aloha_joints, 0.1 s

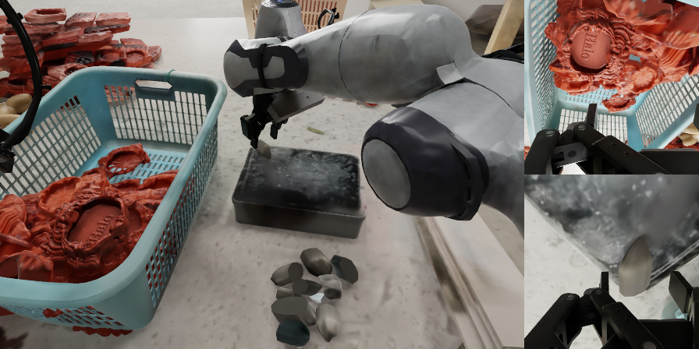R joints 26 53 -8 -62 10 122 -20, 747 -10 124, 11 7 -99, -58 82 0, 59. L joints 3 -63 8 -160 5 125 4, 344 366 390, 47 1 -88, -2 100 0, 88. Camera -4 36 672, 75 -4 -66, -5 -100 0
[0.048, -1.107, 0.132, -2.799, 0.084, 2.185, 0.073, 1.00, 0.454, 0.922, -0.148, -1.086, 0.180, 2.121, -0.343, 0.67]

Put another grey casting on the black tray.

[0.048, -1.107, 0.132, -2.799, 0.084, 2.185, 0.073, 1.00, 0.466, 0.805, -0.159, -1.194, 0.171, 2.091, -0.345, 0.68]
